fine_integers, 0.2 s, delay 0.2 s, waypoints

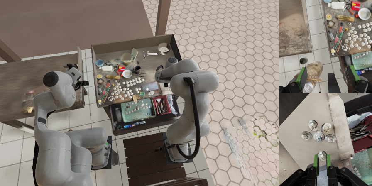R 491 -285 54, -2 0 -100, -98 22 2, 19. L 344 360 384, 46 0 -89, 0 -100 0, 88. Camera -196 -5 1238, 47 -3 -88, -7 -100 0
49062,-28540,5360,19532,-24465,-174,1860,34368,35968,38427,-30530,-39,-7398,8758

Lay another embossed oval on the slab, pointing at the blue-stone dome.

48433,-29164,4169,19436,-24627,-4,17,34369,35967,38429,-30529,-38,-7400,8760
